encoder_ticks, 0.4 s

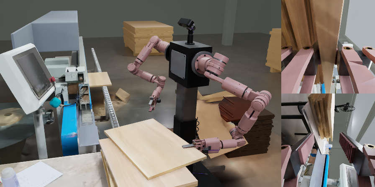R joints -48 93 -25 -98 -51 76 14, 258 17 160, 59 79 -15, 9 12 99, 48. L joints -31 -53 125 -94 -50 -84 -68, 280 578 146, 99 -16 0, 0 0 100, 15. Camera 935 1679 923, -32 -88 -34, -94 34 0
1507,3103,1759,927,1464,2915,2206,48,1699,1444,3468,974,1479,1097,1277,15

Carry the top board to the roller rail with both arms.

1494,3142,1758,1011,1427,2879,2245,45,1701,1426,3482,946,1488,1109,1313,0
